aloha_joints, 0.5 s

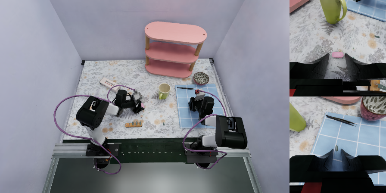R joints -6 79 14 35 -18 -9, 318 -295 27, 86 21 -47, 23 -97 -1, 26. L joints -23 102 33 38 42 20, 306 61 20, 32 -86 -39, -93 -37 4, 58. Camera -177 29 949, 51 1 -86, 0 -100 -1
[-0.404, 1.782, 0.569, 0.657, 0.728, 0.347, 0.63, -0.113, 1.378, 0.240, 0.615, -0.311, -0.153, 0.29]

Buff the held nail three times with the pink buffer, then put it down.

[-0.395, 1.800, 0.555, 0.726, 0.760, 0.361, 0.65, -0.115, 1.420, 0.226, 0.681, -0.335, -0.166, 0.28]
